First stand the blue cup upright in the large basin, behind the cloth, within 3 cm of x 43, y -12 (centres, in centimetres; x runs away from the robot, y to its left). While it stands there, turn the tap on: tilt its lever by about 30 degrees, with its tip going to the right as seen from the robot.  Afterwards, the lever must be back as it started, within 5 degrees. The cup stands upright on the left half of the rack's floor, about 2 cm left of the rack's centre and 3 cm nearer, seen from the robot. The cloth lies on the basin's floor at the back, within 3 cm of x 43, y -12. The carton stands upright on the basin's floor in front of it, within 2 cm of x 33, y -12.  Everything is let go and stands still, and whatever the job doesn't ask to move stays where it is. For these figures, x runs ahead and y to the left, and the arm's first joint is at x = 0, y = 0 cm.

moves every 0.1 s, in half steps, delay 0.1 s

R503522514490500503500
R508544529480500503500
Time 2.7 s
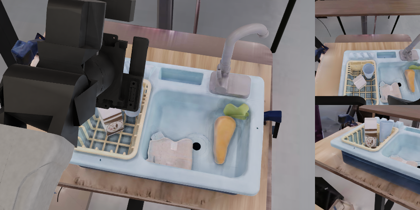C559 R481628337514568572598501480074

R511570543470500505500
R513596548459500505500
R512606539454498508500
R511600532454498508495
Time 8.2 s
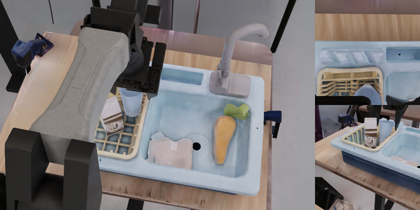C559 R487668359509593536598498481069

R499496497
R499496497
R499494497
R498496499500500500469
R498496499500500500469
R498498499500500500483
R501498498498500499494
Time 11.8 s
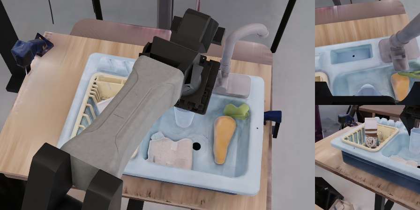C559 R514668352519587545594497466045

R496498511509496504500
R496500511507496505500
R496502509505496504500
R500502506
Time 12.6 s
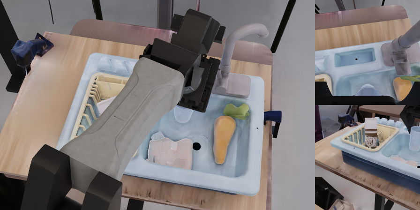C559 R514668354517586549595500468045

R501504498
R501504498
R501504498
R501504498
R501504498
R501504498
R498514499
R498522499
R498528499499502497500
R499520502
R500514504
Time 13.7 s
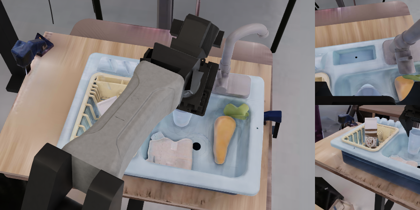C559 R513672353516587548595500468045

R501510509
R501514509
R500516506
R500512506
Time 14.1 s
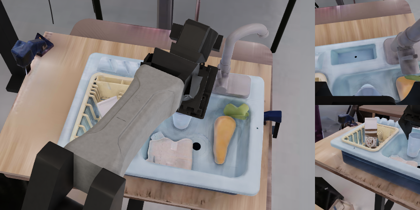C559 R513673353516586548595500468045

R500508506
R500504506
R499504504
R499504504
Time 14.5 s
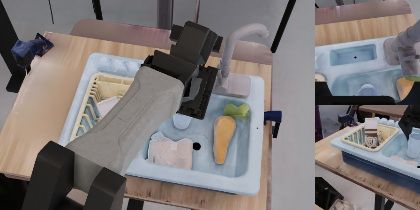C559 R514674353517585549595500468045

R500504500
R502504501
R501504498
R501504498
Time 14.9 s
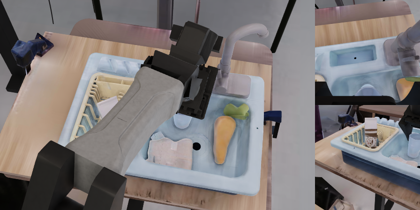C559 R514674354517585549595500468045

R499504497
R499504497
R499504497
R501504498
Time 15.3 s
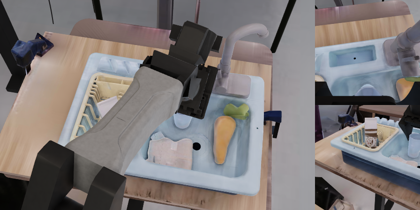C559 R514674354518585549595499467045

R499504497
R499504497498500499518
R499504497498500499518
R499502497498498499512
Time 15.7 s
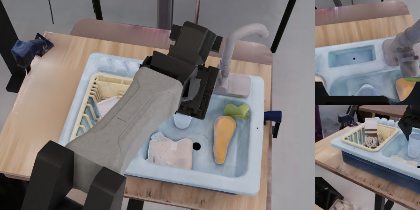C559 R514675353519586548594498467065

R499494504
R498492506
R498492506
R498492506
R497468501507496498500
R499444497513494494500
R511414494523488490494
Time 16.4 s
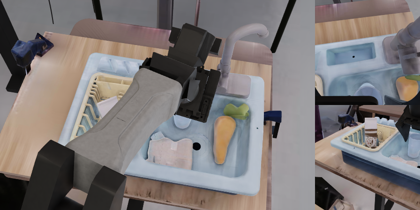C559 R514675353519586548594498467062

R523386490534484485494
R542386493541480482487
R562406496546478482492
R567432505541478482484
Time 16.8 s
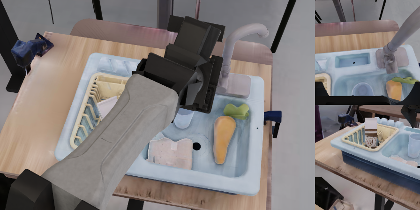C559 R519658352523574564596495471040

R562448516539476483494
R542462540531476486492
R527470556523480490500
R516482553516484493500
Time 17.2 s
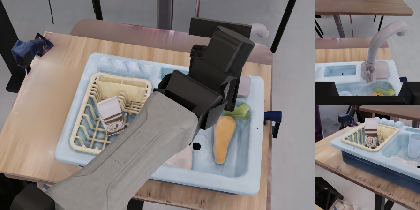C559 R528653354523563574597493476029

R516494553510488495500
R513500548508492497500
R510498545508492497500
R507494542508492497500
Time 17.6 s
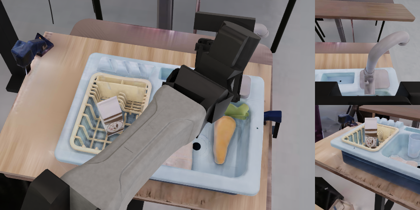C559 R530655359521562575597493478031

R506494535508494497500
R507496531508496497500
R508500529508496497500
R508504529508496497500
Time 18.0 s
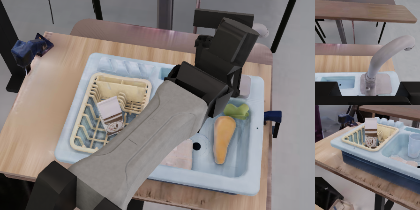C559 R530656362521561576598492479031

R509506527505496498500
R506504522505496498500
R504502517
R505496515
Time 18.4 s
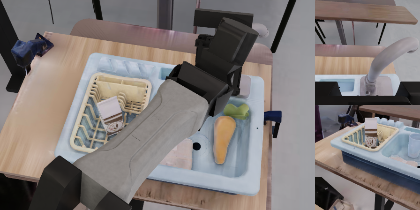C559 R531657363521561577598492480031

R503496514
R503498514
R503498514
R502498512
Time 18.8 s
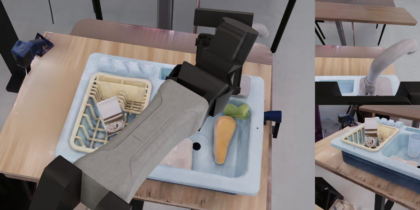C559 R531657364522560577597491479031

R501498509
R500494506
R500492506
R500492504
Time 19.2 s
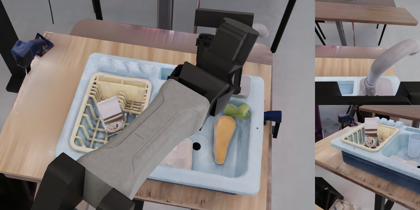C559 R531657365521559578598492480031

R501496503
hold
hold
hold
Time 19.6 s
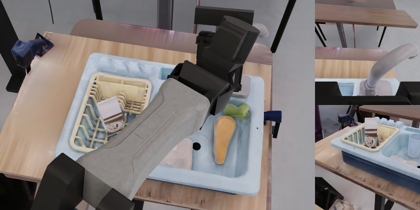C559 R531657365520558579598491481031

R498502499499502502489
R496502499499502502489
R496502499499502502482
R496502499499502502490
R497502497499502502494
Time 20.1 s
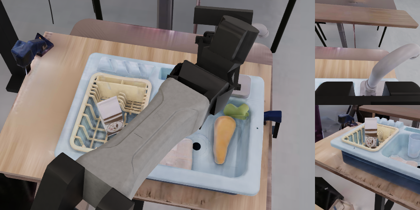C559 R531657365520558579598491481009

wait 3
R501500498502502512505
R503500497503502520500
R506498496505502536500
R503498499509498549500
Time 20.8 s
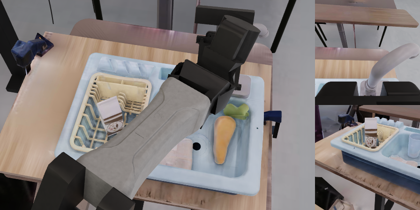C559 R531657365518559579598496480006

R504498500510498556500
R505498498512498556500
R504500500511498554500
R504500500512500552500
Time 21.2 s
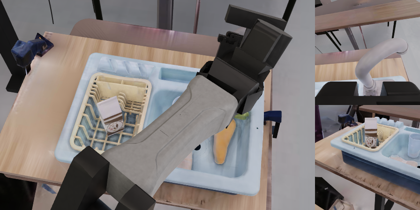C559 R533656365502558582595523481006

R503500499509500542500
R500500500508500533500
R499500502505500521500
R498500499503500514500
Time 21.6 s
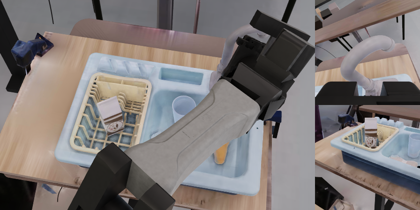C559 R534656365494554584590539481006

R500500500500500511500
R501500498501500509500
R501500498501500509500
R500500500502500507500
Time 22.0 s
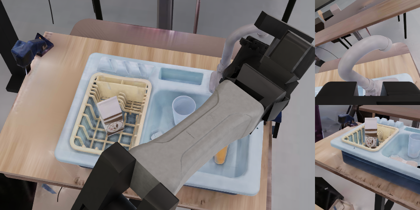C559 R534656365493554584589541481006

hold
hold
hold
hold
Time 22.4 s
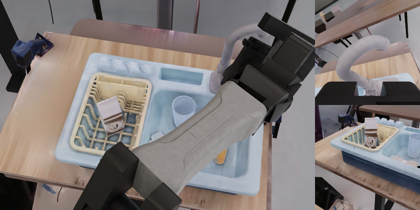C559 R534656365492553584588543482006

hold
R496500499498500488500
R494500500495500479500
R491500501492500465500
R487500499489500451500
R485500500487500439500
R485502500489500435500
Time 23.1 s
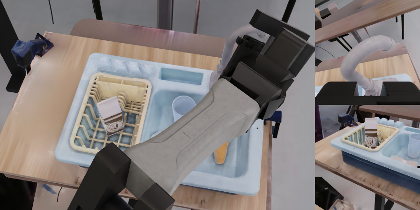C559 R533656365499557582593530480006

R485504500489500440500
R487504499490498442500
R489504500490498453500
R490504498492498460500
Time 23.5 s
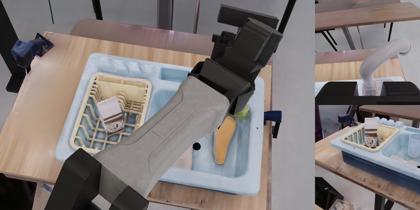C559 R532656365513559579598506479006

R492504499496498473500
R494504498497498480500
R494502498500498485500
R494502498499498487500
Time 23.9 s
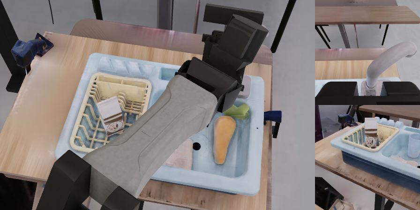C559 R531657365517560578598499479006

R494502498499498487500
R496502499498498488500
R497502497498498493500
hold
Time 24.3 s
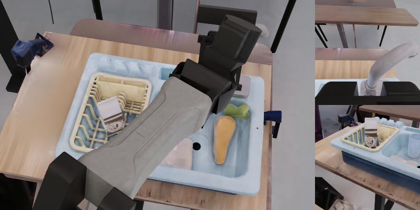C559 R531657365520559578598494480006

hold
hold
hold
hold
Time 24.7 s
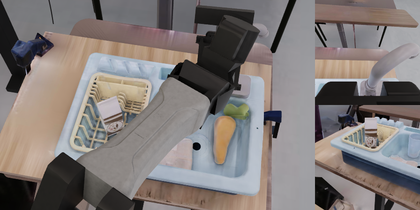C559 R531657365520559578598492480006

hold
R499502497499500502520
R499502497499500502520
R499500497499500502514
R503496499
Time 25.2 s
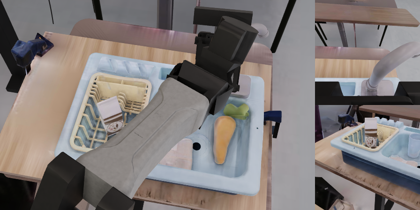C559 R530658365520559578598493481026

R504496500
R504496500
R503496499
R498480478502502501506
R491466458502500501506
R468464440494498504518
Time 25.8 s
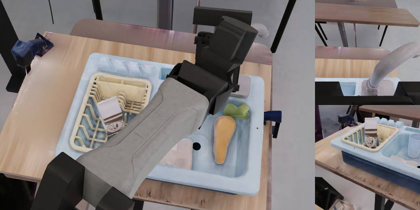C559 R529657365519559578598493481033

R450468425487496506513
R443484426484494509506
R437520430476494512511
R437548441473492515514
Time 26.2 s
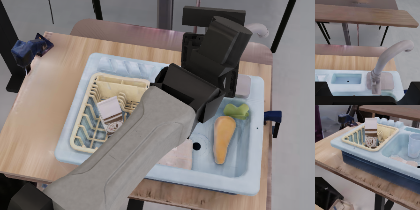C559 R523649355517561577598494483053

R443560448471492514506
R447554455473492513500
R459534467482494508500
R473524476488496504506
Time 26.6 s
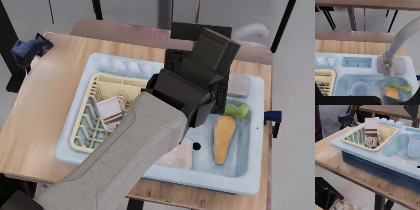C559 R516657350510571570599499487058

R479522481490498503506
R485524483492498503500
R487524484492498503500
R486522486493498502500
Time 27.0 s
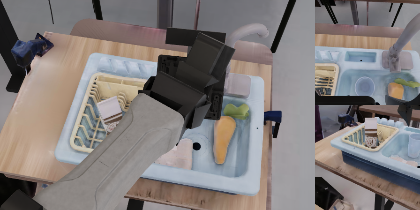C559 R514660348508573568599500488065

R487522489493498502500
R487524490493498502500
R488520491494498500500
R492516493
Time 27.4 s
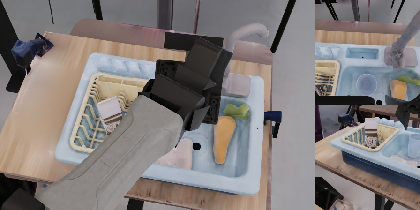C559 R513662348507574566599501488065

R496512494
R498508495
R498508495
R498508495
R500506496
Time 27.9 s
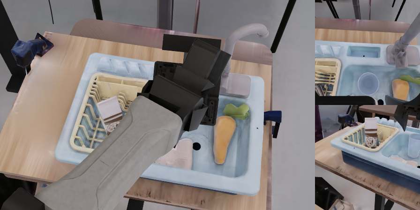C559 R512664347506575566599501489065

R501502496
R503500497
hold
R507512509
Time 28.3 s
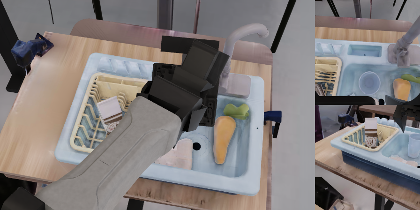C559 R512664347506576565599501489065

R510520517
R510520519
R511530526
R512536529
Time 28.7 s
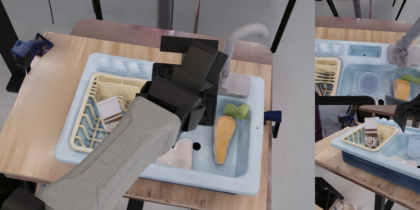C559 R512664348507575566599500490065

R512542529
R510536523
R509530521
R509528521
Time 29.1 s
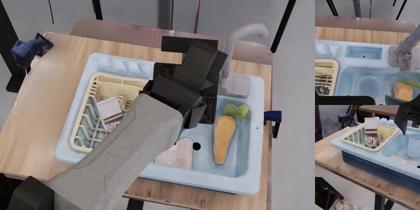C559 R513667350507575565600500490065

R510532523
R508536523
R508536523
R508528518
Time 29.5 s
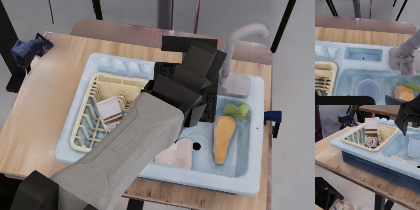C559 R513669352507575565600499491065

R507524516
R508520514
R506520511
R506522511
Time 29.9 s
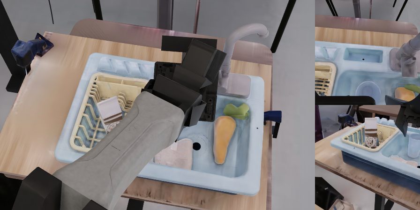C559 R513669352507575566600499491065

R506522511
R505518509
R502510505
R500500504
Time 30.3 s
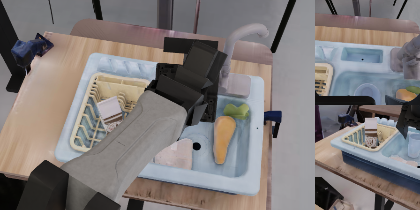C559 R514673353506576565599500490065

R501496503
hold
hold
hold
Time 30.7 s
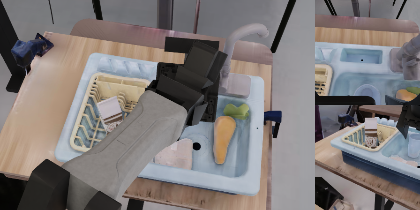C559 R514672354507576565599500489065

R500498500500500500473
R500498500500500500473
R500498500500500500487
R502498501500498500494
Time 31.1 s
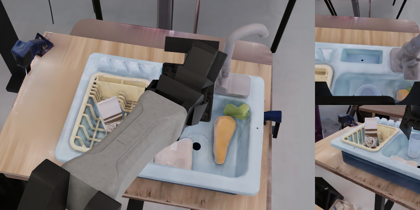C559 R514672354507576565599501489045

R502498501500500500494
R500498500500498500494
R500472500500498500504
R499444497
R497398497
R493364495
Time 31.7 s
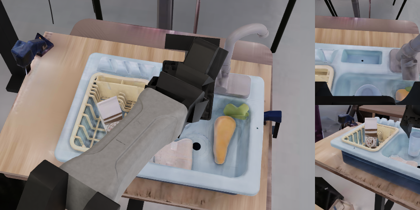C559 R514669354507576565599501489045

R458370497
R419394494495496502500
R390448489489494506500
R386474485489496506500
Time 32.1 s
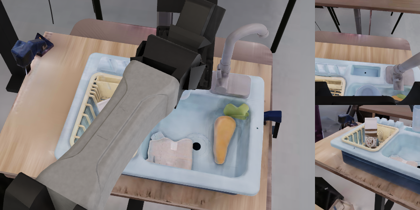C559 R506651359505574567600499493045

R403480485494500504500
R440478483
R439484485499504502500
R433490489
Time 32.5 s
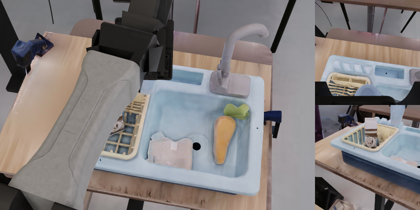C559 R493650361502575566600500497045

R420494494498502499500
R434490493
R442492494
R455494495504504500500
